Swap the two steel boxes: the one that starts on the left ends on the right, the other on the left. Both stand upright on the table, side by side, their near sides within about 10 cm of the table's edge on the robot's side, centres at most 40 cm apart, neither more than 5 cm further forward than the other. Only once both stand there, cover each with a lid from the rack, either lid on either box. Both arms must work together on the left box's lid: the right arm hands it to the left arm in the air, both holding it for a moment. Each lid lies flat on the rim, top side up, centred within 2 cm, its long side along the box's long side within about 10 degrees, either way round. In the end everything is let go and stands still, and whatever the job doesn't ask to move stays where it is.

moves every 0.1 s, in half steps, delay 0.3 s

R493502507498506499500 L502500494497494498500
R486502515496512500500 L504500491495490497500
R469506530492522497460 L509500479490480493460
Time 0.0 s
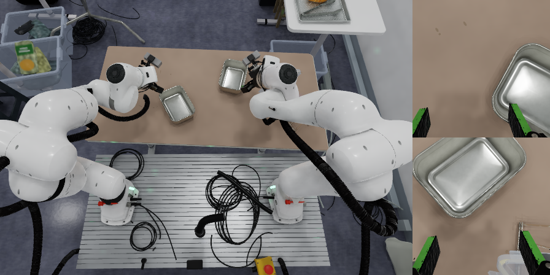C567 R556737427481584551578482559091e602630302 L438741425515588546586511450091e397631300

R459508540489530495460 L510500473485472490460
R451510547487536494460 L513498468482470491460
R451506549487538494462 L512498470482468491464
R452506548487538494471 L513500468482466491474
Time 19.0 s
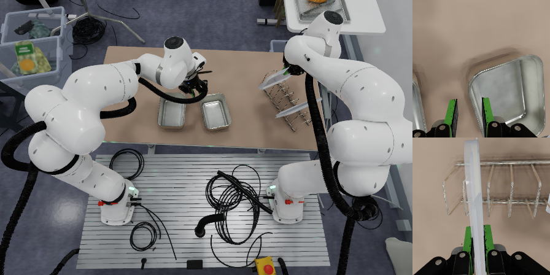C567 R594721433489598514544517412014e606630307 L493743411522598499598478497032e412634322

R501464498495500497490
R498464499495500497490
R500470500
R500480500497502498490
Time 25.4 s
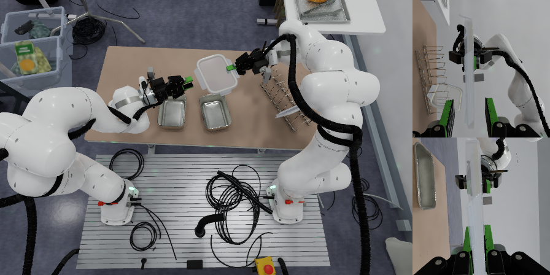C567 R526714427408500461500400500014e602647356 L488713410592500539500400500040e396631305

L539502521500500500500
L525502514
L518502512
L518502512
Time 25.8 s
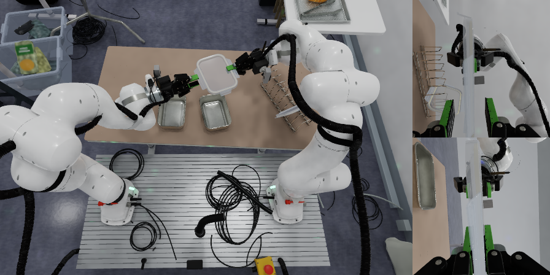C567 R526714427408500461500400500014e602647356 L496713414592500539500400500040e399631309

L521504511
L517504511
L516502508
L515500510
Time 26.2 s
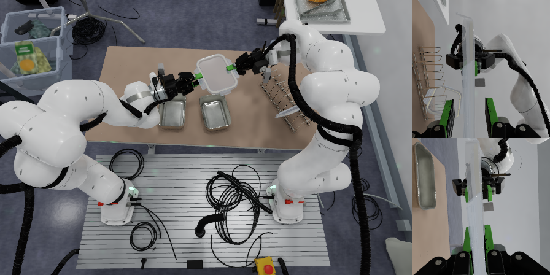C567 R526714427408500461500400500014e602647356 L499713415592500539499400500040e401631311

L510502507
L508504505500500500460
L507502504500500500460
L507500504502500501463
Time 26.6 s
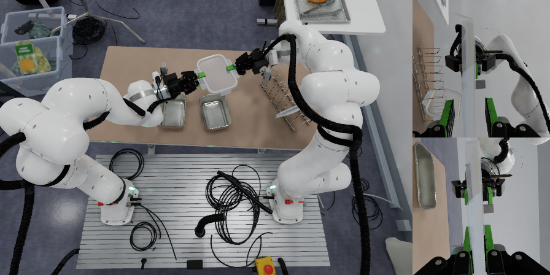C567 R526714427408500461500400500014e602647356 L502713417592500539500400500040e403631313

L505502503500500500474
L503502502500500500484
L503502502500500500486
L503502502500500500486
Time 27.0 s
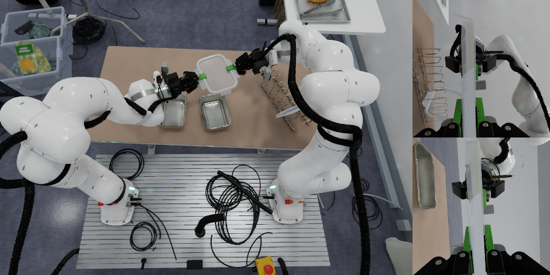C567 R526714427408500461500400500014e602647356 L502713417592500539500400500014e403631314

L503502502500500500486
hold
hold
hold
hold
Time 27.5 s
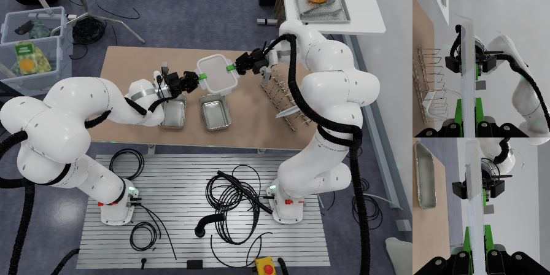C567 R527714427408500461500400500014e602647356 L502714417592500539500400500014e403632314

hold
R502498501500498500522
R506498502500498500522
R525498509502498501522 L498502499
R544504517501500498514 L493500500
R560502510508494495509 L478504493500504500490
R560500499514488493500 L467512485501508503490
